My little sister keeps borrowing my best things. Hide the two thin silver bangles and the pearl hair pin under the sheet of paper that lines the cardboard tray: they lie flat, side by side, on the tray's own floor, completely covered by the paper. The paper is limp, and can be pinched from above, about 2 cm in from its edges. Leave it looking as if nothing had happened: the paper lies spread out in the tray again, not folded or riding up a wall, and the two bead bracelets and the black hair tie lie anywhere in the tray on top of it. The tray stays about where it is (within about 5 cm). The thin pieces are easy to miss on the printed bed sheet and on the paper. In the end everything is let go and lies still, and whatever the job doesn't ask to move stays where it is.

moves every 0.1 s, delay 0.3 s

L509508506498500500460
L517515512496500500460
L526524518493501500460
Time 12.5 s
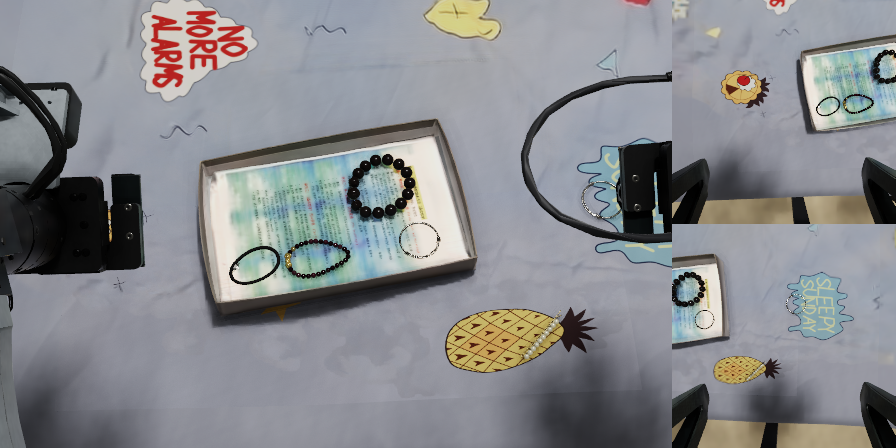C565 R562644323497589545600501506098 L441644319498588547600501502098

L527528522492499500475
L525528523492497500484
L525527523493496501500
L525526522493496501500
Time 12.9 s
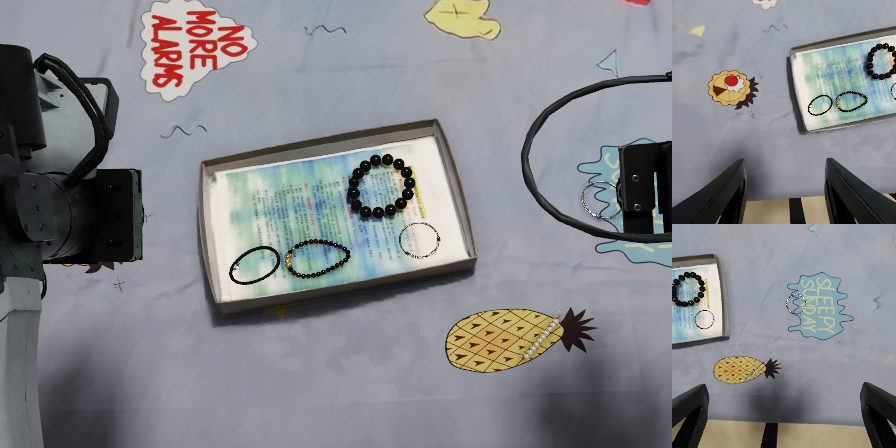C565 R562644323497589545600501506098 L449649323501591541600501497039

L525527521493497501500
L525527521492497501500
L526526522493497501500
L527524522493497501500
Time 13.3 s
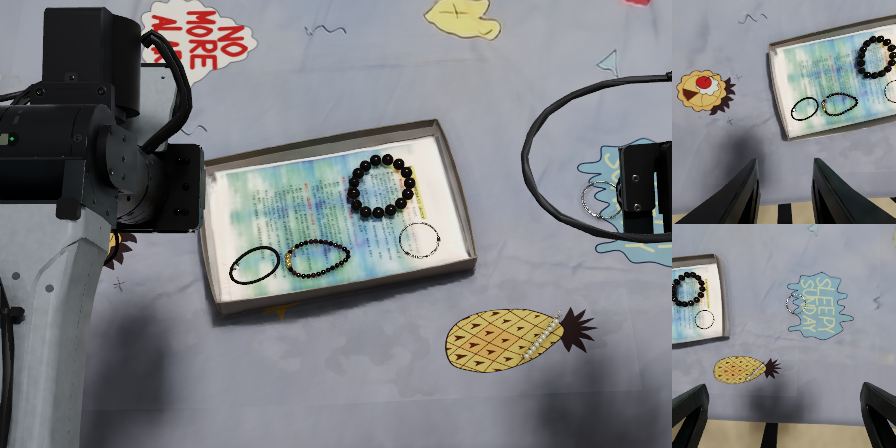C565 R562644323497589545600501506098 L458658330501594533600500496035

L528520524495498501500
L528519524495498500500
L527519523495498500500
L528521522494498501500
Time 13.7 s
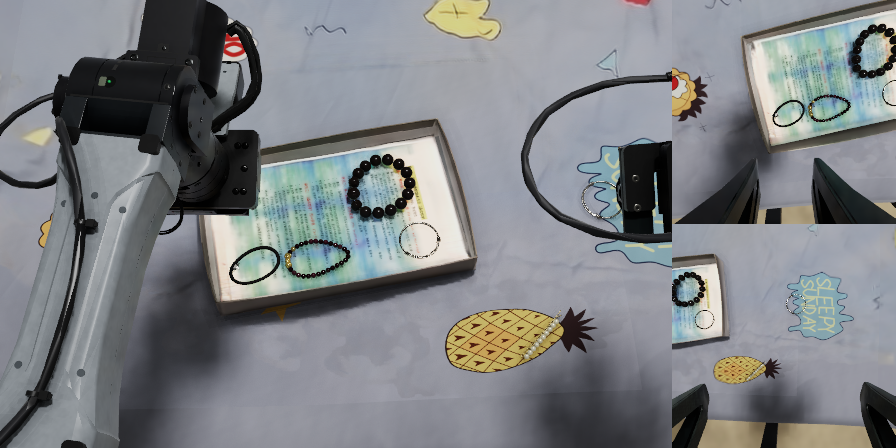C565 R562644323497589545600501506098 L467668337500597523600500496035

L529522522493498501500
L529522520493498501500
L528523518492499501500
L527524515491499501500
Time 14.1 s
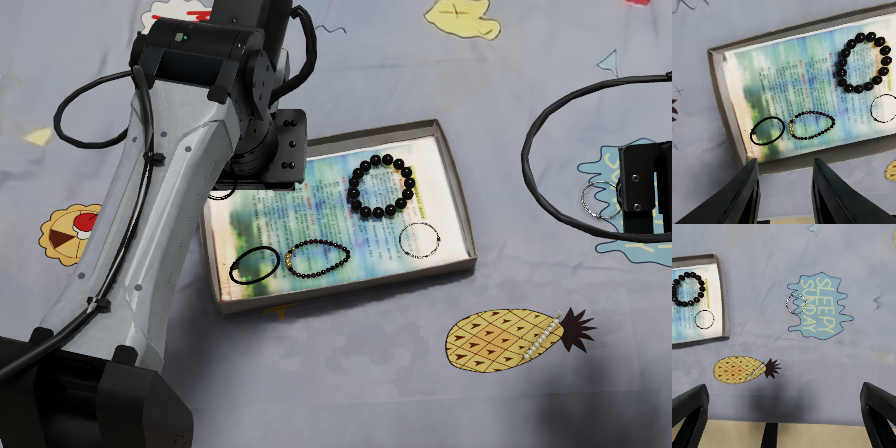C565 R562644323497589545600501506098 L475674344501598518600500496035

L528524514490499501500
L527527511489499501500
L525530508488499501500
L522530504487499501500
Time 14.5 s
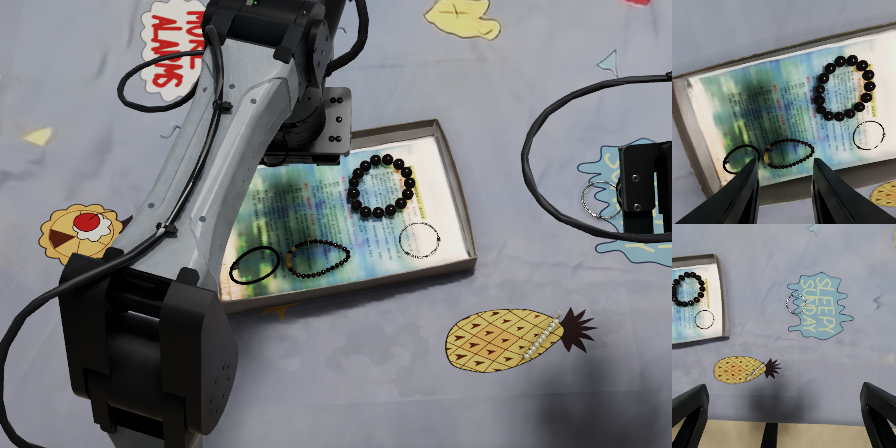C565 R562644323497589545600501506098 L486683354500599513600500495035

L515522499489499501500
L509520494490500501500
L504518490491500501500
L503519491493500501500
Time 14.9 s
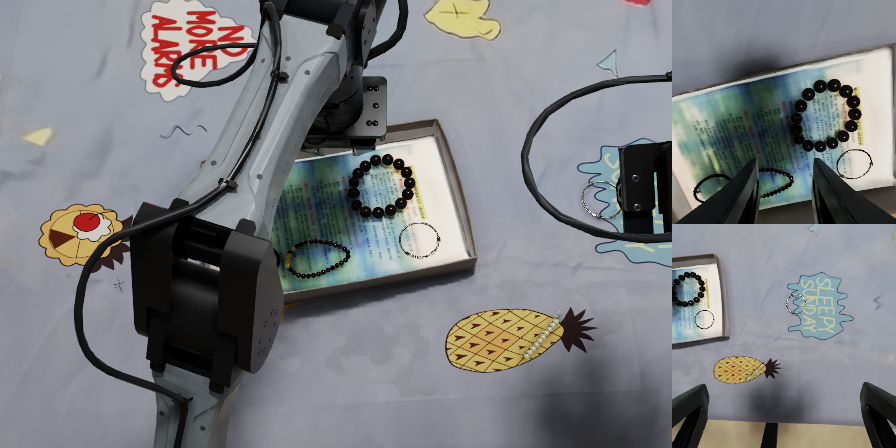C565 R562644323497589545600501506098 L493691360500600507600500495035

L504520493493500501500
L504520493494500501500
L504520493494500501500
L504519494494500500500
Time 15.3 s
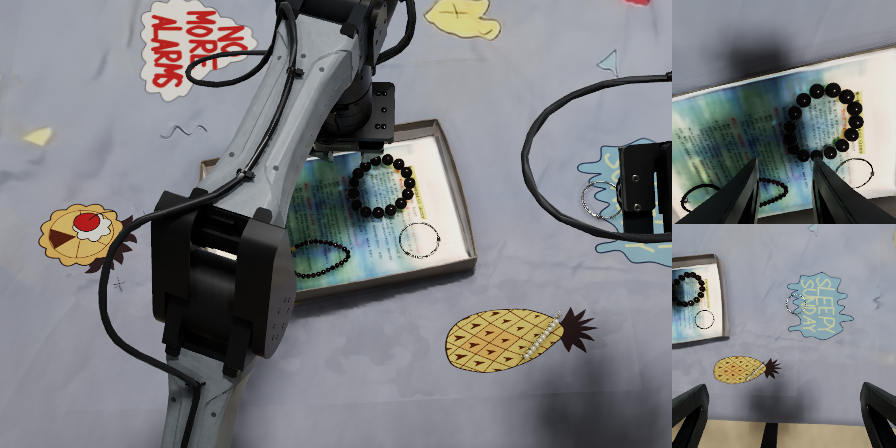C565 R562644323497589545600501506098 L494696360500600503600500495035

L503518494494500500500
L503520493494500501500
L502519493494500501500
L502515492494500501500
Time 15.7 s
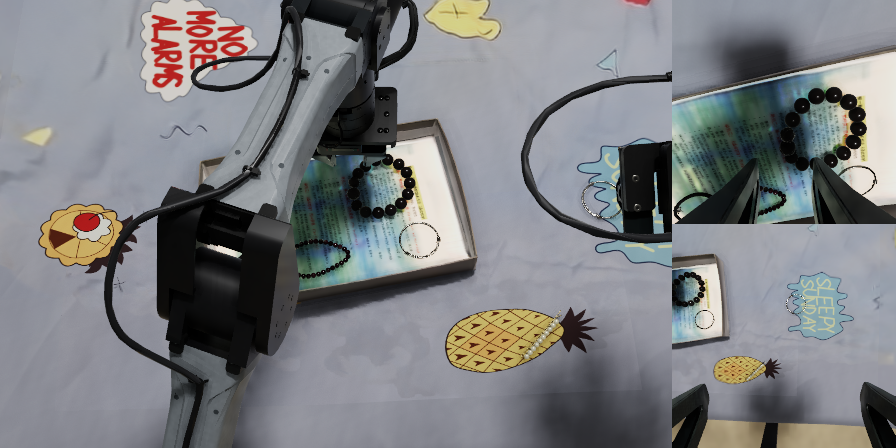C565 R562644323497589545600501506098 L495699361500600501600500495035

L501513492495500501500
L501511492495500501500
L501510492495500501500
L501508492495500501500
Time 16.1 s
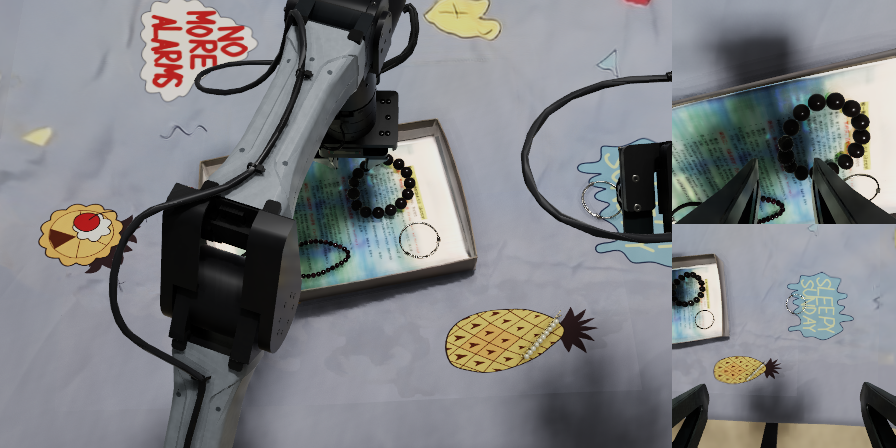C565 R562644323497589545600501506098 L495701361500600501600500495035

L501508492495500501500
L501507492495500501500
L501504493496500501500
L500501495
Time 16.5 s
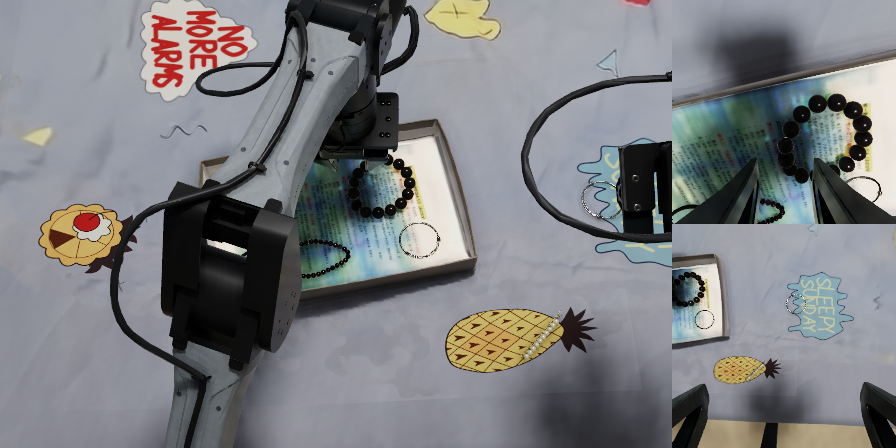C565 R562644323497589545600501506098 L495702361500600500600500495035

L500498498
L500497500
L500497501
L500497502
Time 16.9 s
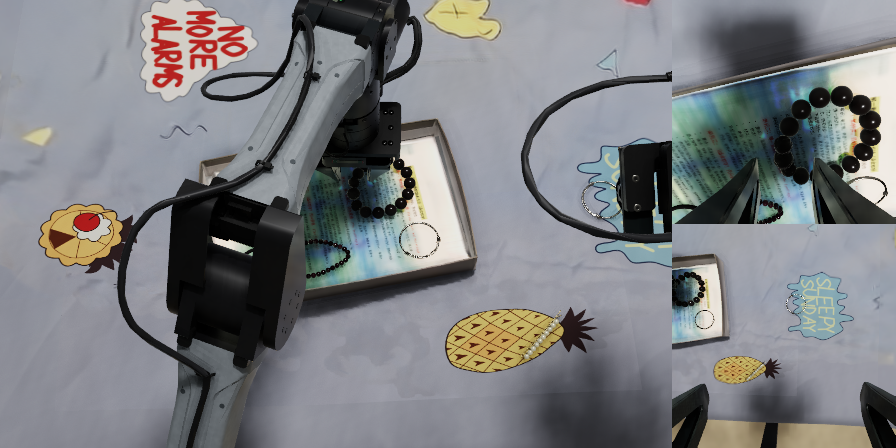C565 R562644323497589545600501506098 L496705359499600496600500495035

L500498502
L500498501
hold
hold
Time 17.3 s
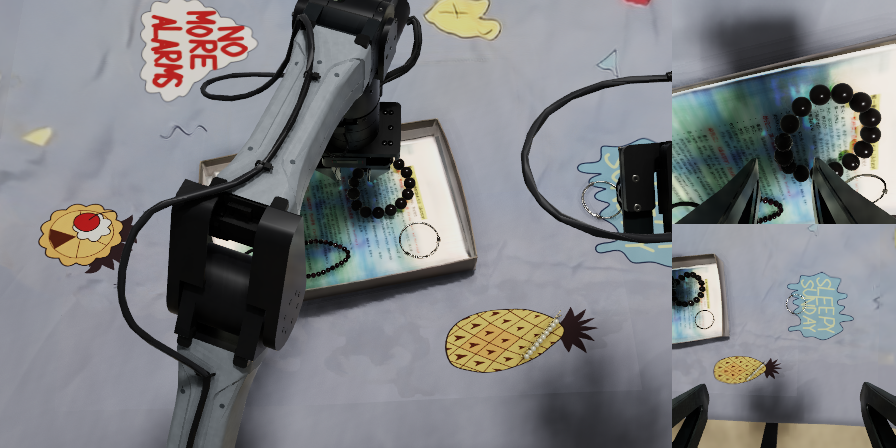C565 R562644323497589545600501506098 L496704359499600495600500495035

hold
L499506498
L498510496501499499500
L498513495
L500503499503499498500
L502493507506499497500
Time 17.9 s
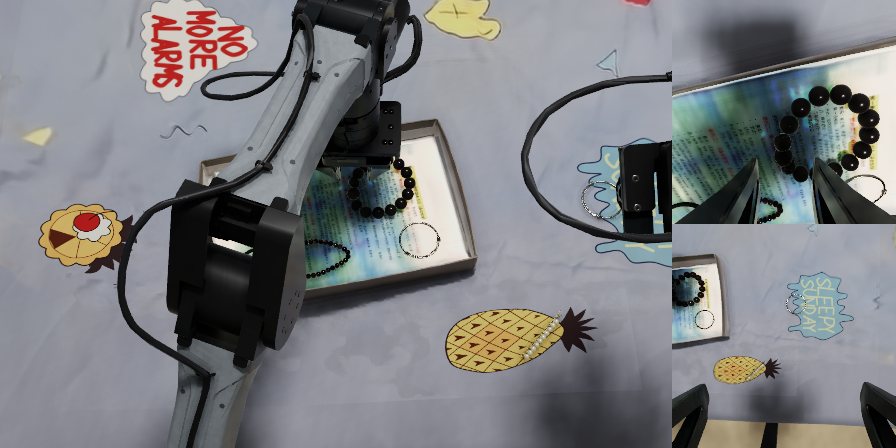C565 R562644323497589545600501506098 L495707358499600494600501495035

L503490509507499497500
L502493506506500498500
L501496503505500498500
L500497503504500498500
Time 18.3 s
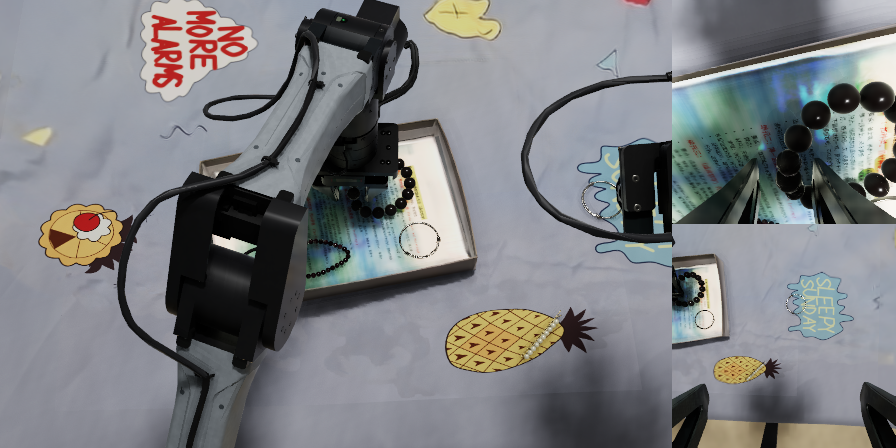C565 R562644323497589545600501506098 L495712356498600492600501495035

L501494503504500498500
L501494503503500499500
L501494503503500499500
L501494503503500499500
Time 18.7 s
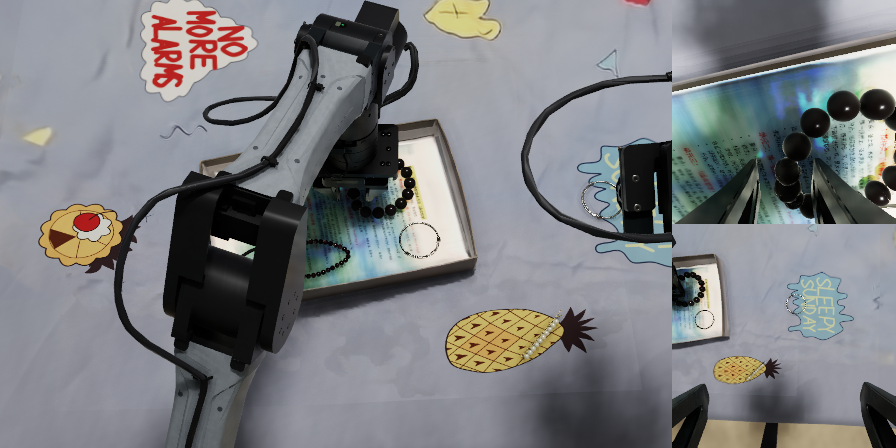C565 R562644323497589545600501506098 L495713357499600493600501496035

L501494503503500499500
L501494503503500499500
L501494503503500499500
L500494503503500499500
L500495502
L499496500
L499497500
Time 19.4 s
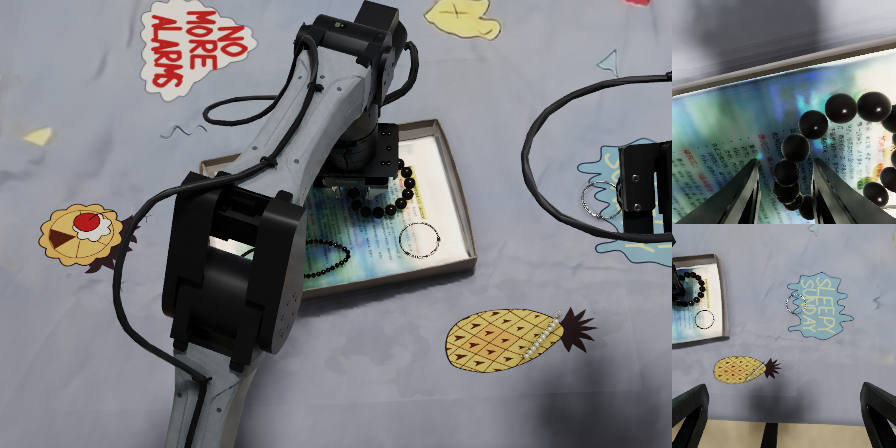C565 R562644323497589545600501506098 L495713357499600495600500496035

hold
hold
hold
L499500499499500500475
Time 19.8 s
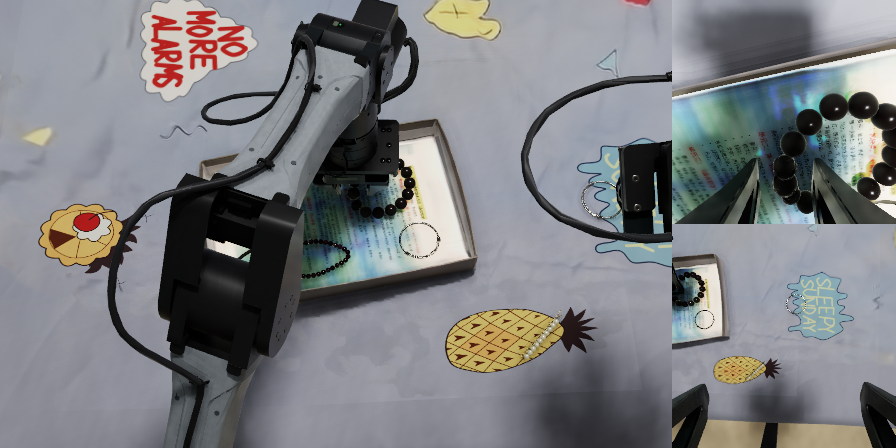C565 R562644323497589545600501506098 L495711358500600497600500496035

L499500499499500500475
L499500499499500500487
hold
hold
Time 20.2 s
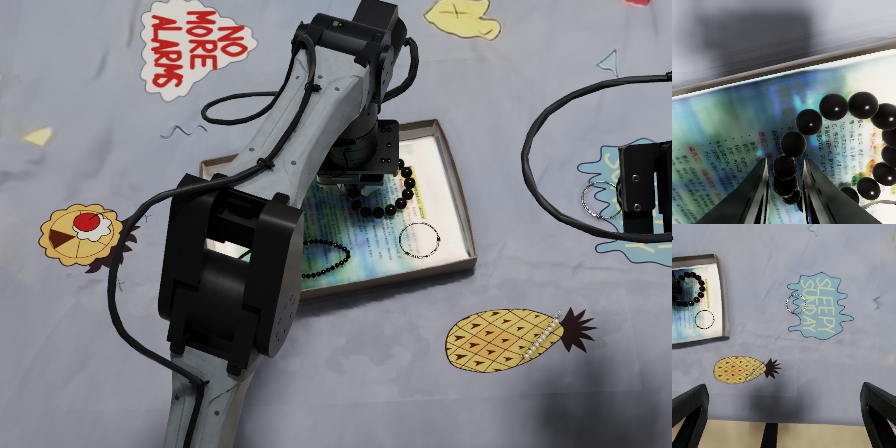C565 R562644323497589545600501506098 L495711358500600497600500496019

hold
hold
hold
hold
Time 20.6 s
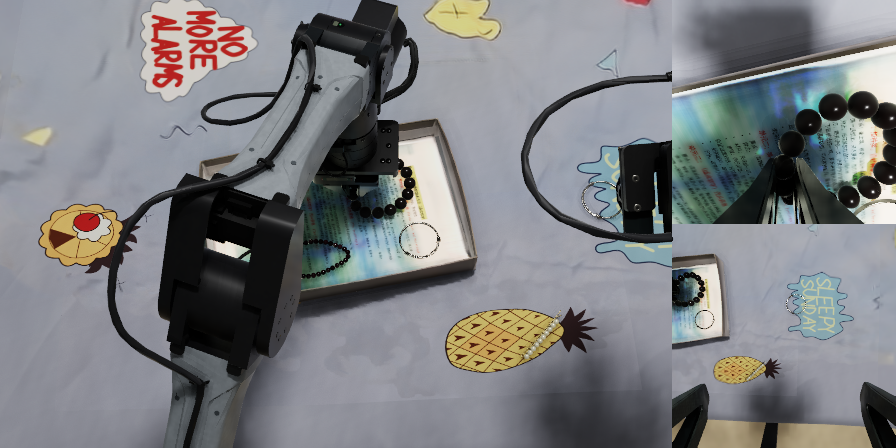C565 R562644323497589545600501506098 L495711357500600496600500496014

hold
R494506503498505501460 L500490501
R487513507497509502460 L499480501
R479522512495515503460 L485477500
R476528516493521504465 L471480496
R484523515495520503474 L468487494
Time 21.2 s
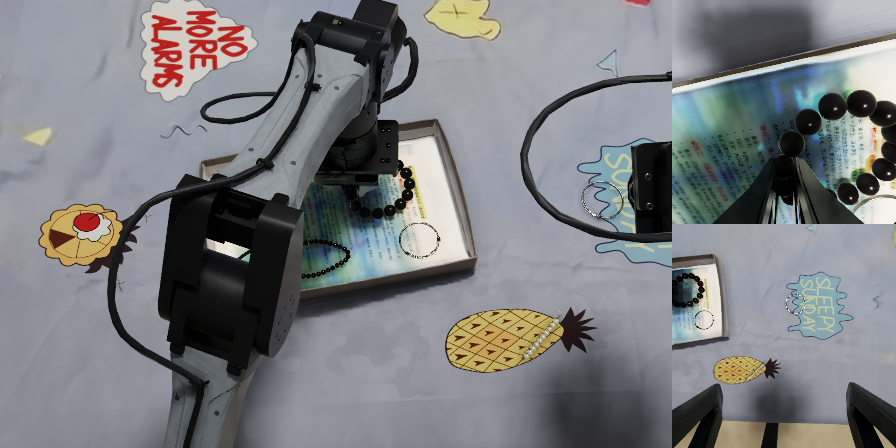C565 R560645323497590544600501504059 L495709358500600496600500496014

R486522515496523503490 L460491493
R485522515496525503500 L459496493
R484520514496522503500 L465500493
R483524515495523503500 L463501497
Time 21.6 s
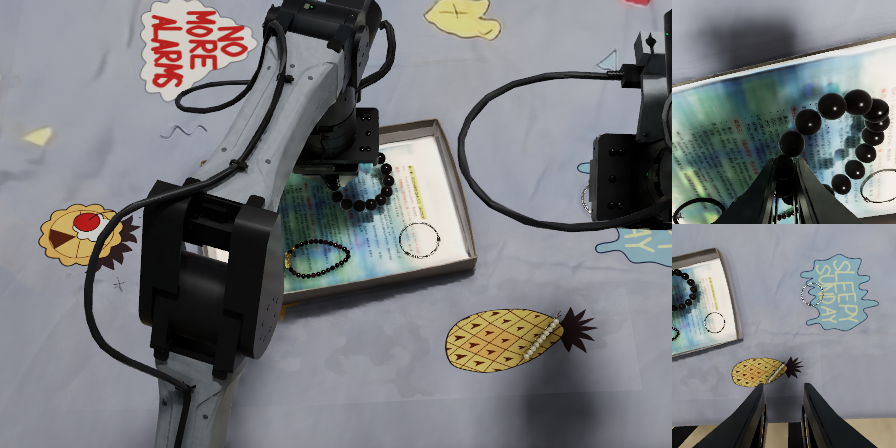C565 R552652326499593538600504493025 L489704357500600496600499497014

R482526514495524503500 L461501499504502500500
R484522512496521502500 L466502499504502500500
R481525513495523503500 L472514501504502500500
R480526514495525503500 L479527503504503500500
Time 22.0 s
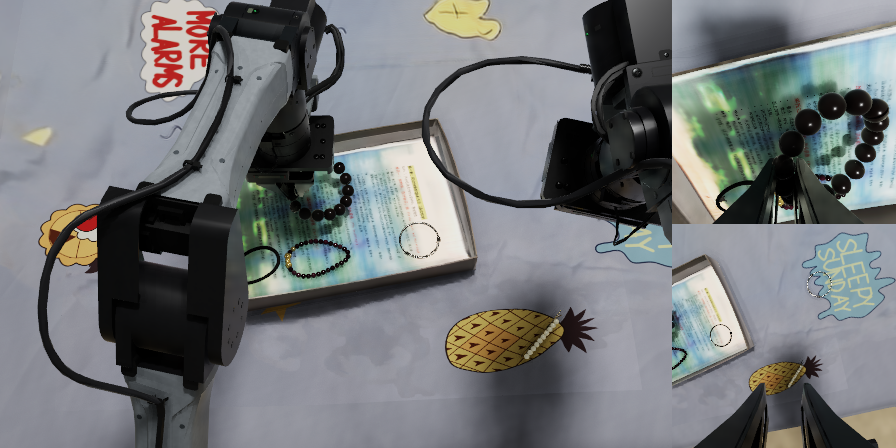C565 R545659330503595531596506472024 L475704353500600493600500497014

R484521512496521502500 L486529502503503501500
R481522514496522502500 L491520504503502501500
R479520516496524503500 L495509508504501501500
R483515514498520502500 L496505507504501500500
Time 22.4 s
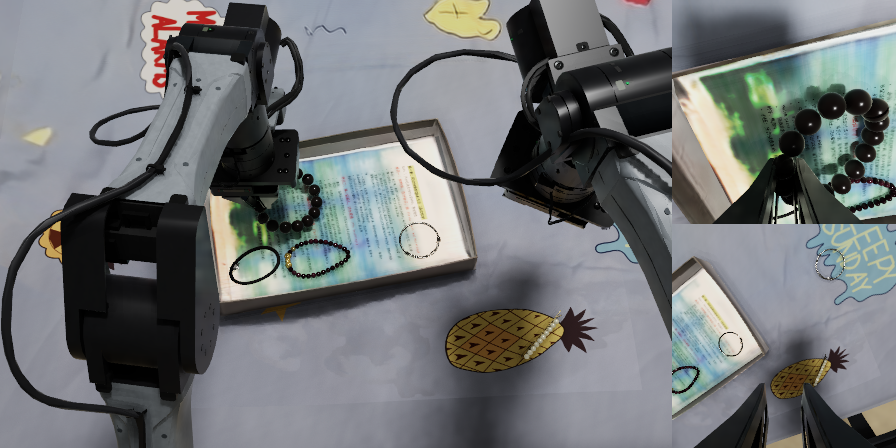C565 R538668334505597523589506454024 L468709351501600493600499496014

R480519514496521502500 L496505504
R478521513495523503500 L496505502
R481516511496519502500 L495505501
R478522509494520502500 L496503501
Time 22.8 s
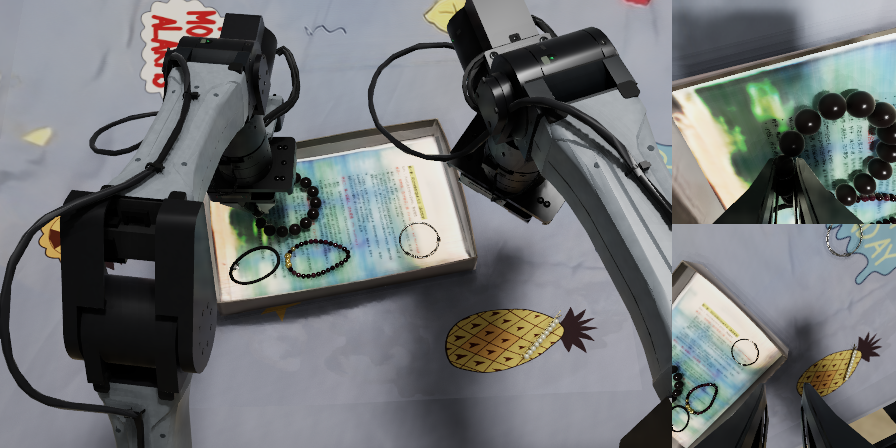C565 R532674337506598518580505440024 L468710352501600495600499495014

R476523509494522503500 L497501501
R480517508495518503500 L497500501
R479523506493520503500 L498500501
R478526506492522504500
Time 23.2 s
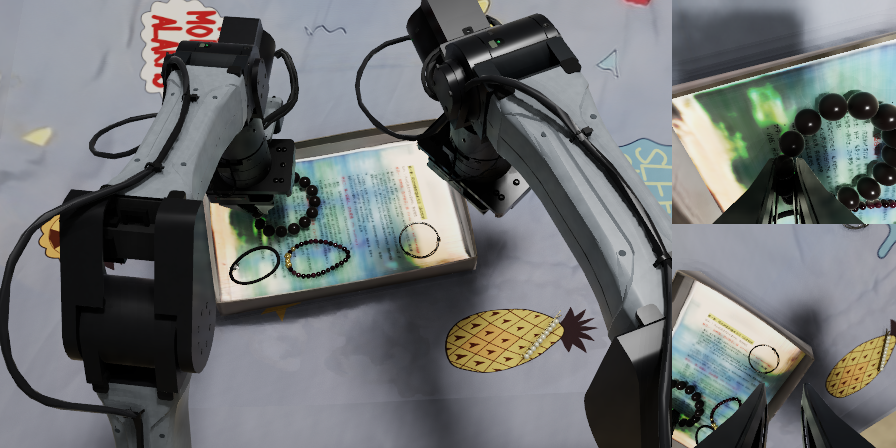C565 R525680342507599513567505426024 L467711352501600496600499495014

R482520505493518503500
R484526501491519503500
R487526499492519503500
R489524499493518502500
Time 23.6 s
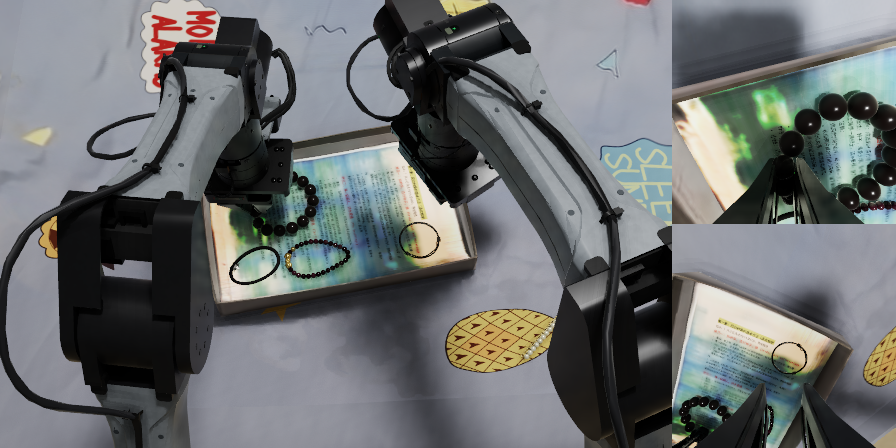C565 R518689347504600506551503414024 L467711353501600497600499495014

R491525498494514502500
R494522498495511501500
R496521497496508501500
R498522494495506500500
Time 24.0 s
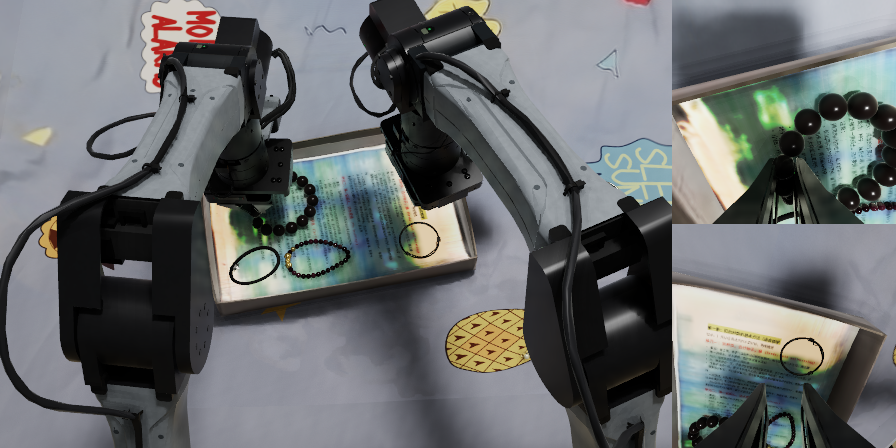C565 R515695348502600500538499407024 L467711353501600497600499495014

R499522493495505499500
R500520494495504499500
R500518494495504499500
R501518494495504499500
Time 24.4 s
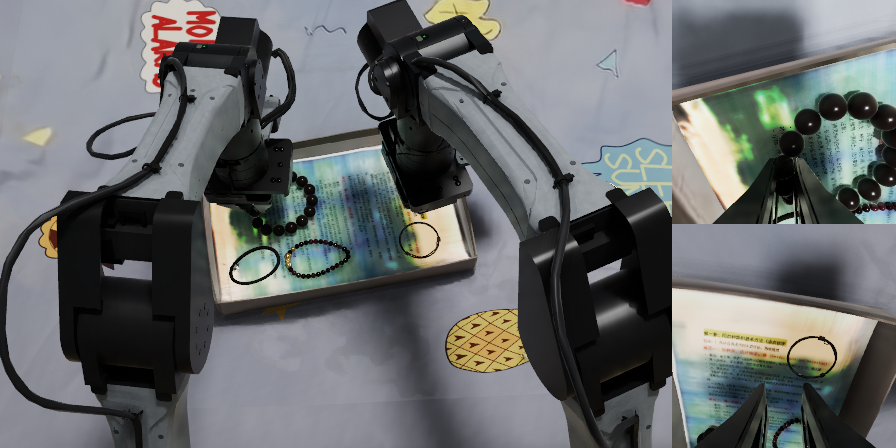C565 R513700348499600499530500405024 L467711353501600497600499495014

R501518493495504498500
R502516493495503498500
R502513493495502498500
R503510492495501498500
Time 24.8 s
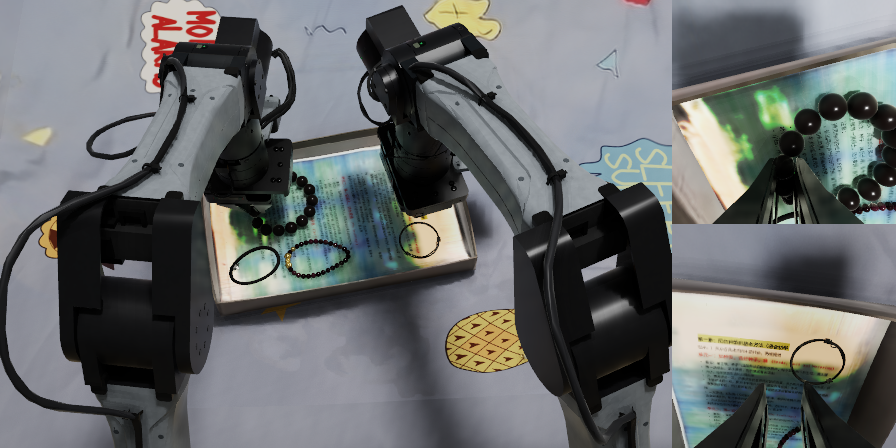C565 R513703349498600499528499404024 L467711353501600497600499495014

R503509492495501498500
R503509492495501498500
R503509492495501498500
R503508492495501498500
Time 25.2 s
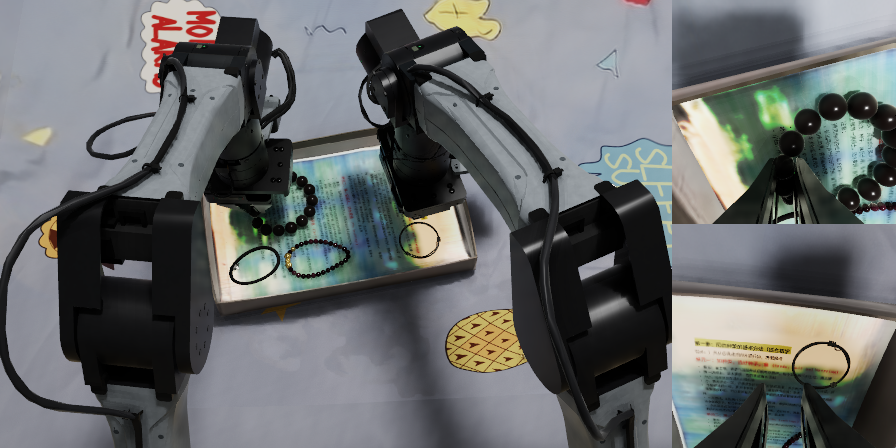C565 R513704349498600499527499404024 L467711353501600497600499495014

R503505493496501498500
R503502494497501498500
R502500495
R501500497
R501500498
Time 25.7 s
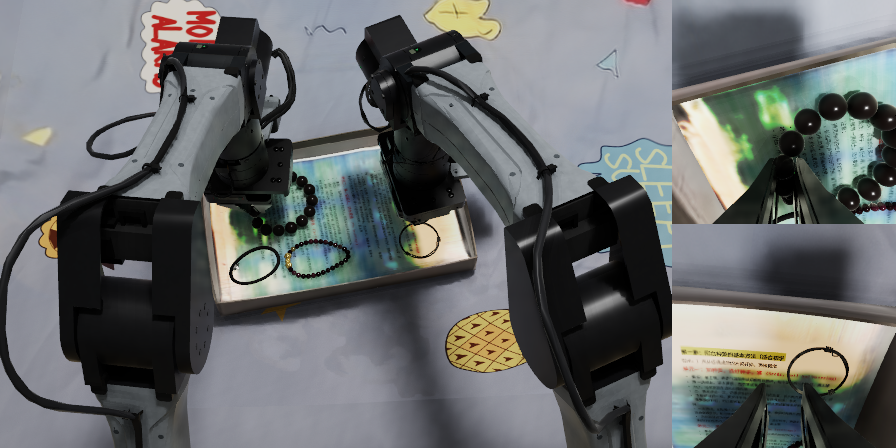C565 R513706348500600496526496403024 L467711353501600497600499495014

hold
hold
hold
R499505501501499500500
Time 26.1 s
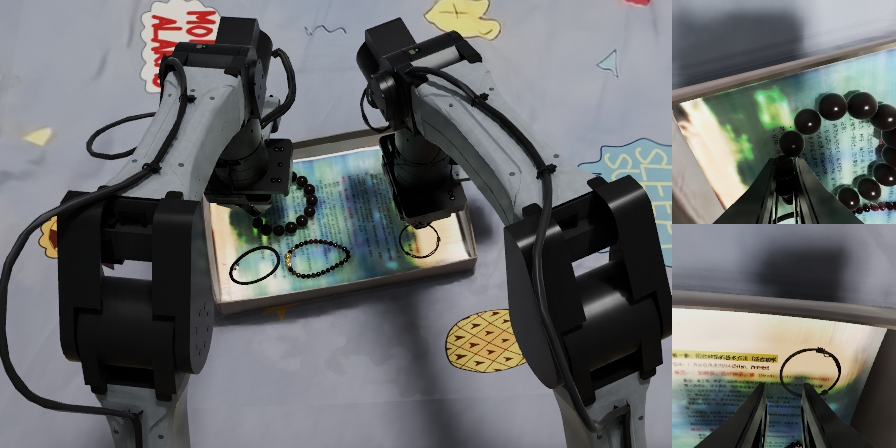C565 R513706347500600494525494403024 L467711353501600497600499495014

R498510502
R497513503
R495509506503499500500
R495509507504499501500
R496508507504499501500
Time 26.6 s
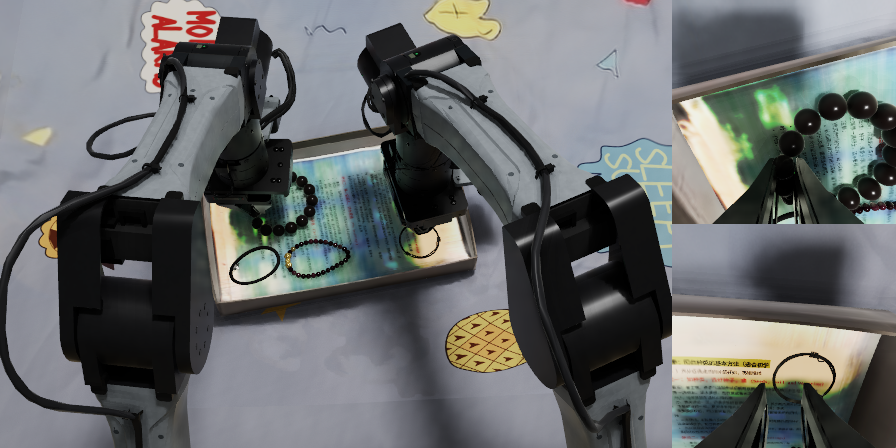C565 R514708345501600492525492404024 L467711353501600497600499495014

R497509507503499501500
R497508508503499501500
R497509508503499501500
R498508507503499501500
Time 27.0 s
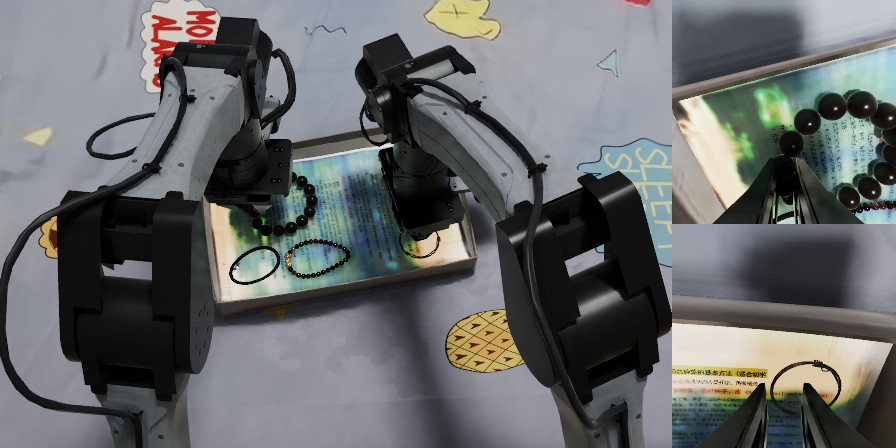C565 R513711345501600492526492404024 L467711352501600497600499495014

R498506506503499501500
R498506506503499501500
R498506506503499500500
R498506506503499500500
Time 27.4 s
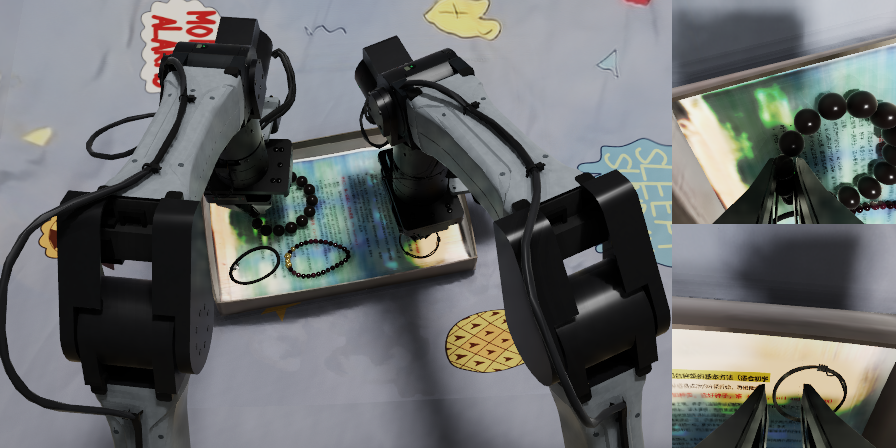C565 R513712345501600493526493404024 L467711352501600497600499495014

R498506506503499501500
R498506506503499501500
R498506506503499500500
R498506506503499500476
R498506506503499500476
R499506503501499500491
R499505502
R499505502
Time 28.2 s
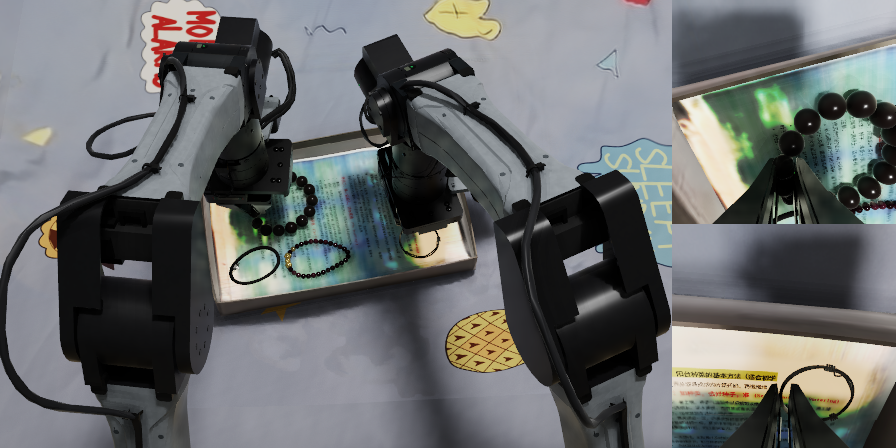C565 R513712347500600495526495404003 L467711352501600497600499495014

R499505502
R499505502
R499505502
R499505502
R499505502
R499505502
R499505502
R499505502
R499505502
R500490501 L500500500500500500509
R500475500 L500500500500500500509
R500474500 L500500500500500500506
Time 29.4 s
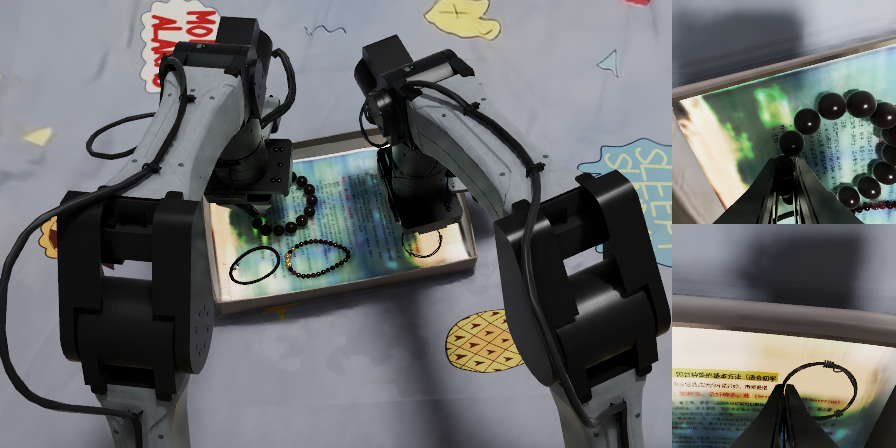C565 R513712347500600495526495404003 L467711352501600497600499495014

R504455502 L500488500
R508440503 L500475500
R522442506 L503463499499499499500
R536453505 L506457495498498498500
